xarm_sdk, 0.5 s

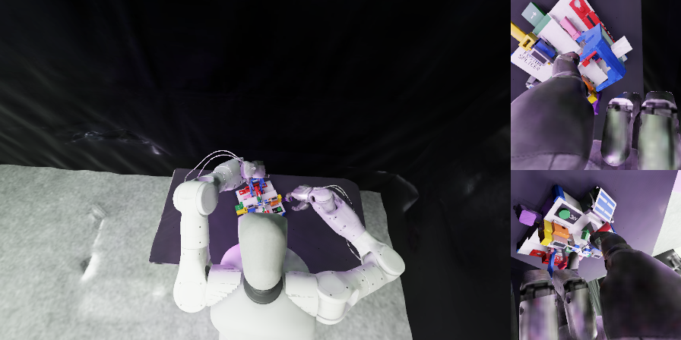R 431 -140 201, -10 24 -96, -91 -41 0, 27, tips -39 -77 199, -35 -110 197, -18 -75 99, 1 -78 91, 19 -87 80. L 557 55 230, 33 17 -93, 52 -86 3, 84, tips -56 50 199, -57 148 200, -17 75 101, 3 76 93, 21 82 84. Camera -86 36 1324, 53 2 -85, 8 -100 2
right.set_servo_cartesian([431.0, -139.5, 200.8, -179.8, 15.3, -66.0])
right.set_gripper_position(245)
right.move_thumb(-39.3, -76.6, 198.9)
right.move_index(-35.3, -109.5, 196.8)
right.move_middle(-17.6, -74.7, 98.9)
right.move_ring(1.1, -78.3, 90.5)
right.move_little(19.3, -86.8, 80.1)
left.set_servo_cartesian([556.8, 55.4, 230.3, 178.1, -22.0, 31.9])
left.set_gripper_position(748)
left.move_thumb(-56.1, 50.3, 199.4)
left.move_index(-56.6, 148.0, 199.6)
left.move_middle(-16.6, 74.8, 100.8)
left.move_ring(2.8, 75.5, 92.7)
left.move_little(20.6, 82.5, 84.1)

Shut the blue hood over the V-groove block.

right.set_servo_cartesian([430.9, -139.5, 200.9, -179.8, 15.4, -66.0])
right.set_gripper_position(269)
right.move_thumb(-39.1, -76.9, 198.7)
right.move_index(-35.1, -109.0, 196.6)
left.set_servo_cartesian([560.3, 52.6, 224.3, 179.7, -26.7, 26.3])
left.set_gripper_position(771)
left.move_thumb(-55.8, 51.1, 199.6)
left.move_index(-56.5, 147.9, 199.7)
